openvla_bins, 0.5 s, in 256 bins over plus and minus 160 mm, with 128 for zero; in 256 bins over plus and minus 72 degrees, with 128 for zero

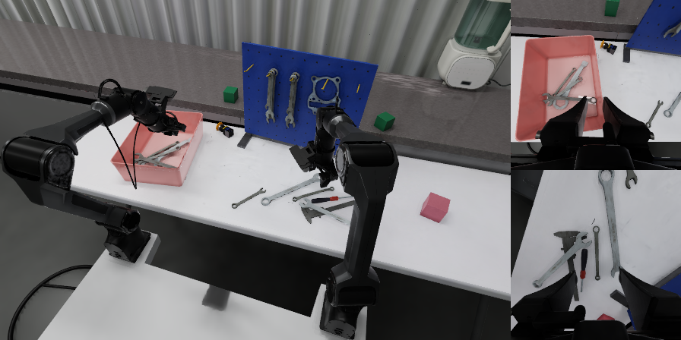R 197 18 921, -1 69 72, -33 -68 65, 70. L -263 -124 907, 17 18 97, 95 22 -21, 26. Camera 765, 0 -70 -72

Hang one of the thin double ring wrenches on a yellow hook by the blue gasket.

127 156 161 128 129 128 59 128 128 128 128 128 128 67
